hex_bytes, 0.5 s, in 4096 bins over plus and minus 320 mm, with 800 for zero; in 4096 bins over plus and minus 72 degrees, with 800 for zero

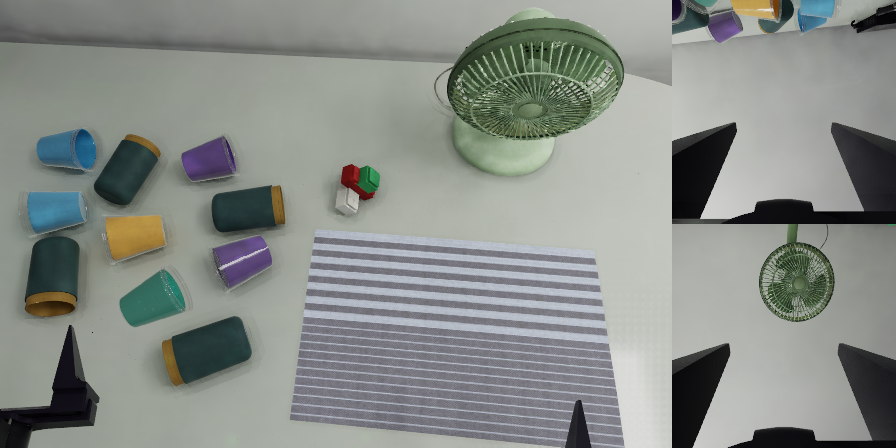R 280 521 72, 5 3 100, -100 7 5, 88. L -329 523 148, -10 13 99, -99 -13 -8, 88. Camera 744, 0 88 48, 100 0 0

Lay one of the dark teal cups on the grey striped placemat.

8008008008008008000008EF90EA4B80DBFA7AE000
